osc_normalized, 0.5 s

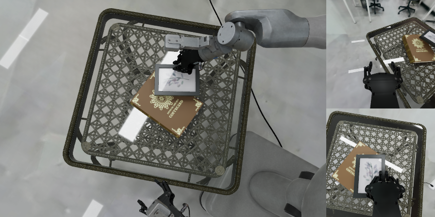R 604 -167 104, 50 28 -82, 49 -87 0, 14. L 464 237 142, 80 -12 -59, -15 -99 0, 69. Camera 481 136 937, 10 -17 -98, -86 -51 0

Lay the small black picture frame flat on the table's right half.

[0.015, -0.327, 0.006, 0.010, 0.002, 0.013, 1.00, 0.000, 0.000, 0.000, 0.000, 0.000, 0.000, -1.00]
